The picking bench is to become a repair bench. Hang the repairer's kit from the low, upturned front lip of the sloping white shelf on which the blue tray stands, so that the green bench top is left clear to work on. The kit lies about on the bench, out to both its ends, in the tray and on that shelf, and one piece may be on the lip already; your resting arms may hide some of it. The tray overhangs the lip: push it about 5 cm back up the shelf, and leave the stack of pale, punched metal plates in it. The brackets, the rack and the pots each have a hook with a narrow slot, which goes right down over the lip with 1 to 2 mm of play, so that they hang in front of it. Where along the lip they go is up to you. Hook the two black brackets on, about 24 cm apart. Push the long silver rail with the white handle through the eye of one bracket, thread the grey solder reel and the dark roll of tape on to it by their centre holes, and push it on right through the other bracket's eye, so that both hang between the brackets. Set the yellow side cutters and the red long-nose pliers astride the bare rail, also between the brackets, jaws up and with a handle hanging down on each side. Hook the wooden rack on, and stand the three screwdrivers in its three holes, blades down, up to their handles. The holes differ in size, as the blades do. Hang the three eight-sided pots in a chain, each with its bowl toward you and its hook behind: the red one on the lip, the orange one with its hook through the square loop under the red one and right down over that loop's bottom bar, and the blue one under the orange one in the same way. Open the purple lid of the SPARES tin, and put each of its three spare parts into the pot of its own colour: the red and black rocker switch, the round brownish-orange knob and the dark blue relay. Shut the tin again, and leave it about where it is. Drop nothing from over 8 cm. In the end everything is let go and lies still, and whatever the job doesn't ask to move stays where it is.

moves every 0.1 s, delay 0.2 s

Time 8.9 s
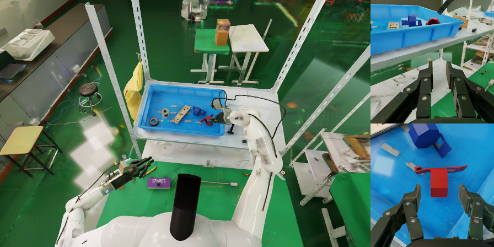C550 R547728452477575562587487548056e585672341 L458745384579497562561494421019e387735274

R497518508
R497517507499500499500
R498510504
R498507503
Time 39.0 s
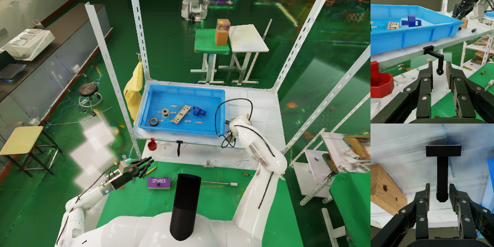C550 R585742450522574564406498535016e589669339 L458745384579497561561494421019e387735274

R499500500500500500485
R500500500500500500485
hold
hold
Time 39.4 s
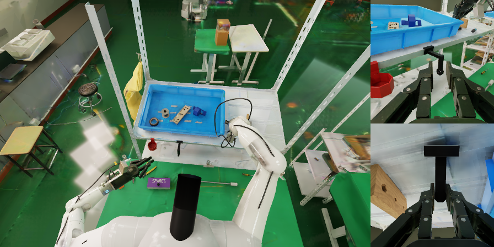C550 R585742450522574564406498535016e588668339 L458745384579497561561494421019e387735274

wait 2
R500495498
R500490496
R500480492500502502490
R499474488501505504490
R500474481501513509490
R501480475501520514490
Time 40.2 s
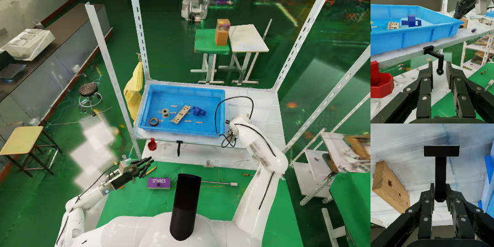C550 R585736446523574563408496538016e588665338 L458745384579497561561494421019e387735274

R502485470501527518490
R502489468501532521490
R499493468501533522490
R496496470502533522490e495480493
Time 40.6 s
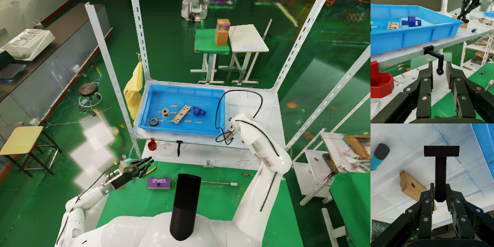C550 R586730434526580555434474570016e587658336 L458745384579497561561494421019e387735274

R490500472501532523490e497481492
R487503475500530524490
R484506475500531525490
R483507475499532525490
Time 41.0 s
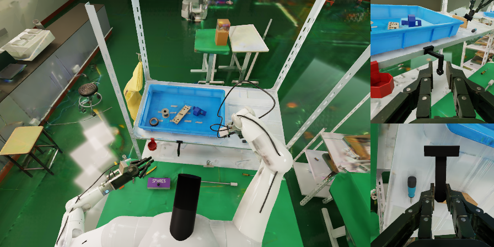C550 R583730423522587545487457589016e586653334 L458745384579497561561494421019e387735274

R483507476498532524490e503491493
R483507476497532524490e505490491
R483506476495532523490
R483507475494533523490
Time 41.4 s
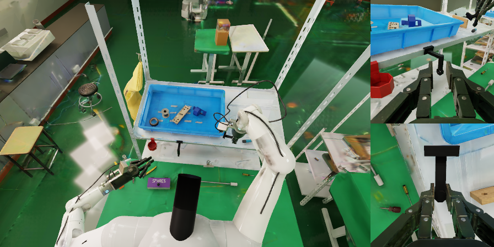C550 R576733414509593535545464582016e587651332 L458745384579497561561494421019e387735274

R481509475493534520490
R480511476492534519490e504496495
R475521480494534513490e504495494
R473529484497534508490
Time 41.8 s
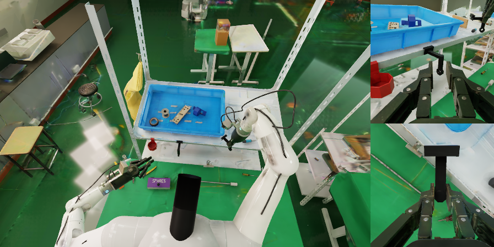C550 R570737404496597525587491549016e588651331 L458745384579497561561494421019e387735274

R468538486499530504490
R469542489501529501490
R476533493502521499490e481494507
R482522496502513499490e483493505
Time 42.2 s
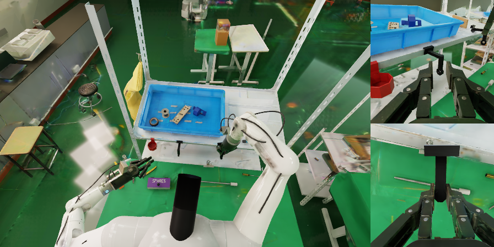C550 R559751398500597525600499501016e587650331 L458745384579497561561494421019e387735274

R491509499501506500490
R497502501
hold
hold
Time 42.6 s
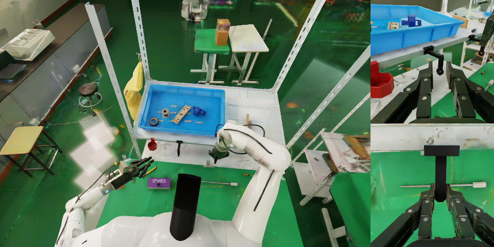C550 R555757397504597526599499489016e583649333 L458745384579497561561494421019e387735274

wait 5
R500499503
R500499505
R500500507499499500490
R500500509498499500490
R499499509
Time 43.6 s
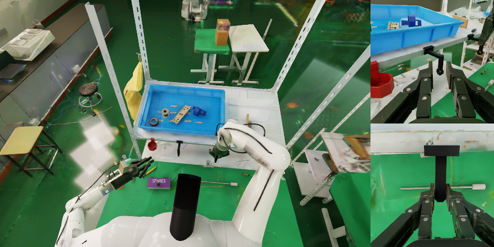C550 R556757400504596526599498490016e582650334 L458745384579497561561494421019e387735274

R498499507
R498500505
R498501504
R498503502
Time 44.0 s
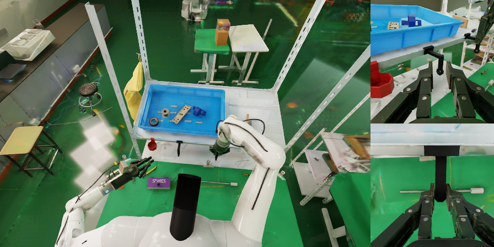C550 R556756403504597525599498490016e580651336 L458745384579497561561494421019e387735274

R497506501
R498507501
R499507501
R500505500e496499501
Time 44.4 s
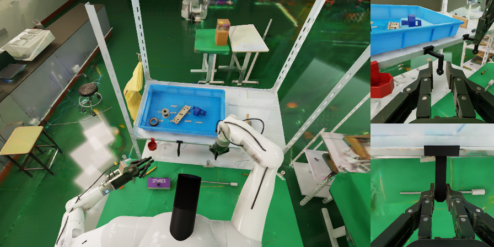C550 R556758404504597525599499490016e579652337 L458745384579497561561494421019e387735274

R500503500
R498502500
R497501500
R498501499
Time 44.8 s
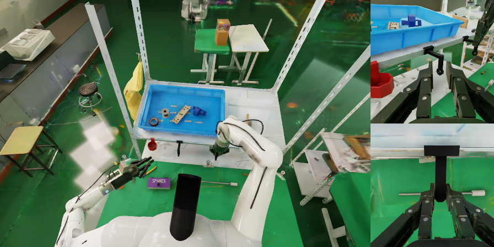C550 R556760405504597525599499490016e579652337 L458745384579497561561494421019e387735274

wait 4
R499501499499499500514 L499493501499502500507
R499501499499499500505 L499486501498504500507
R500500499499500500510 L498473504496506502521
R499500499500500500506 L498464505494507504518
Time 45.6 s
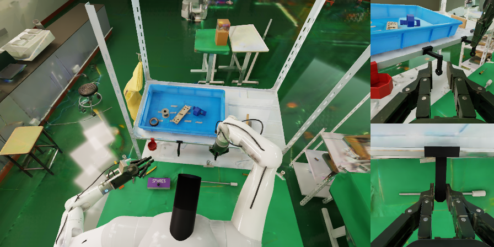C550 R556760405504597525600498491023e579652337 L458742385580497559559493420025e385731277

R499500497500500500506 L497454507495507506530
R500500495 L497455506494507507521
R500497488 L497459509492504509527
R500496481499500500500 L495465513490501510517
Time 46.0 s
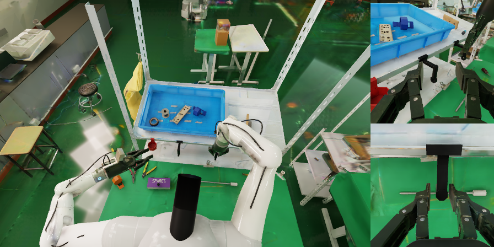C550 R555760404504597524600499491028e579652336 L457726387586508550551487415057e378717286

R501495474497501501500 L495476521488497512513
R502495468496503503500 L494484528485494514506
R507496469495508508500 L495489534484491515500
R513497472494511513500 L495492539482487515500e517460561
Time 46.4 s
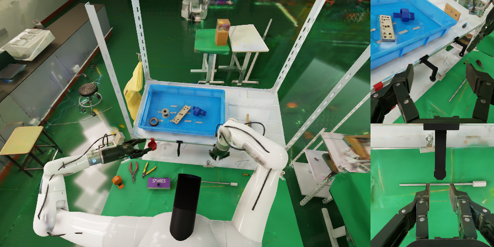C550 R555758394502598521599500489029e585650332 L456716394582530549556478420076e377702301

R518499475493514516500 L494491542484484515500e520451554
R518499478492516518500 L495491540486483515500
R513500484494512514500 L496495539488481514500
R508500489496508509500 L496496539490480514500
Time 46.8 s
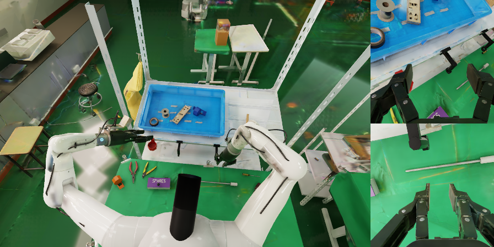C550 R562758384484598514593519470029e597653325 L454713410561558554577472442077e385687321

R502499494498504505500e507498492 L496507542493479513500e534458528
R501500497e501494495 L497516545495479512500e536466525
L497530548497481511500
L498536551500482510500
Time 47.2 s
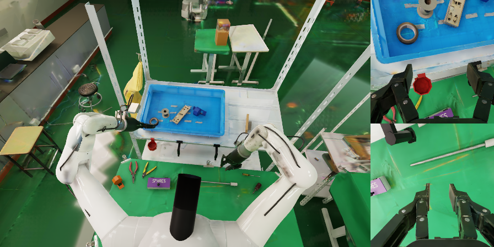C550 R564758381477597512589526462029e603655321 L453717427531573560595482473077e399672335

L498542549502483509500
L499540547504485508500
L500529534504491505500e524508516
L500520522503495504500e515505509
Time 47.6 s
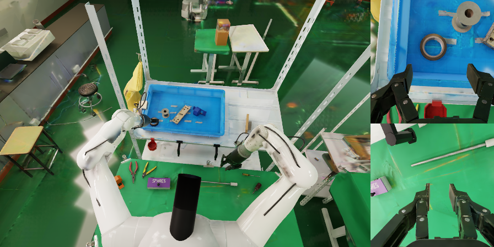C550 R564758381477597512589526462029e603654321 L453732448506574567600493499077e413672345

Re498494498 L499508511502497502500
Re498494498 L502503504
hold
hold
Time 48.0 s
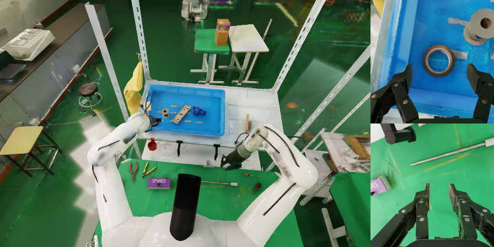C550 R564758380477597512589526462029e602654320 L453737454501572569600496504077e418674348

hold
L501506503
L501512506
L500518508
L500518509
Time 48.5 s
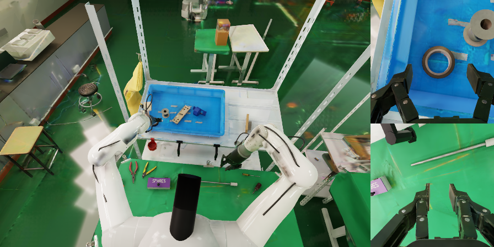C550 R564758381477597512589526462029e602653320 L453739455501572570600496504077e419676348

L500516508
L501509505
L500507504
L500507505
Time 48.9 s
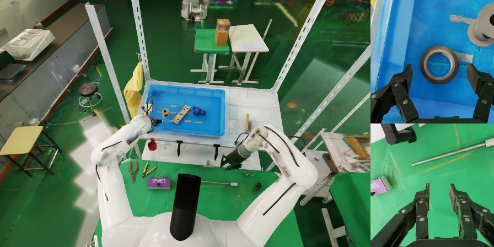C550 R564758381477597512589526462029e602653320 L453745458501572569600496504077e420679350

L500508504
L501507503
L500506503
L499506503
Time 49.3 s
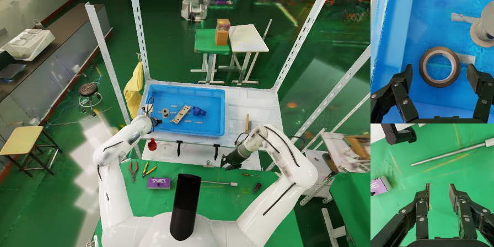C550 R564758381477597512589526462029e602653320 L453748460501572570600496504077e420681350

L500507503
L500505502
L500502501500501500460
L500500501500501500460
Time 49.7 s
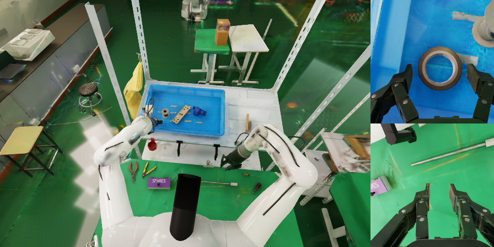C550 R564758381477597512589526462029e602653320 L453750460501572569600496504077e421682350

L500501500500500499460
L500501499499500499460
L500501499499500500460
L500501499500499500460
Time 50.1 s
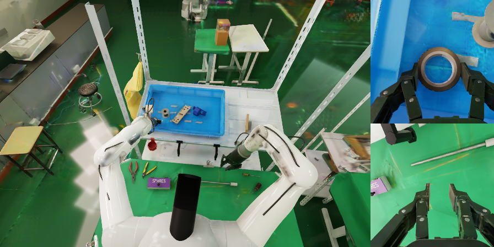C550 R564758381477597512589526462029e602653320 L453750461501572570600496503060e421682350

hold
hold
hold
hold
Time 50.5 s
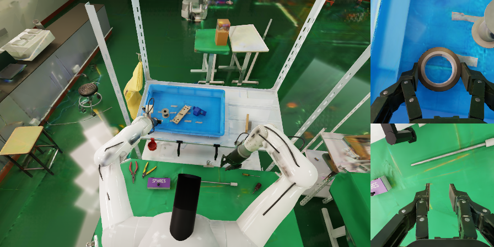C550 R564758381477597512589526462029e603653320 L453750461501572570600495503060e421682350

R510500485497502500500 L499496497
R519500469493505501500 L499490495
R525500462491508502500 L503477491499502499490
R524500462492509502500 L508467487499504498490
R514500478495505501500 L523461481499510497490
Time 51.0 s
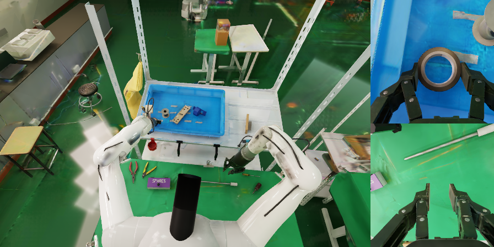C550 R570758370476597506586524456029e605653317 L453747458501573569600496502060e420679349

R504500493 L534461476499516496490
L546459472500521494490
Re498493498 L550459470501524493490
Re497492497 L553459469503526492490
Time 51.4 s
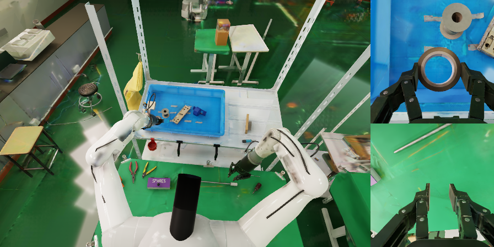C550 R573758365475597503584523451029e608654313 L465732448519573565598492480060e415673346

L552458469505526491490
L551458469508526490490
L551458469510526489490
L551461469511525489490
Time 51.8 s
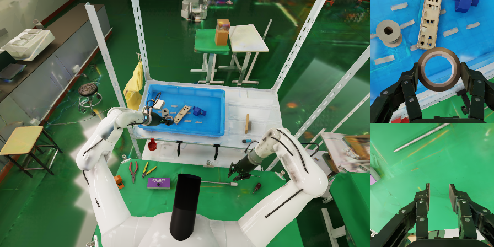C550 R573758365475597503584523451029e607652313 L486716434551565556581486443060e409673343

L552463469512525488490
L551480468511522490490
L548497467509519492490
L548518463507518495490
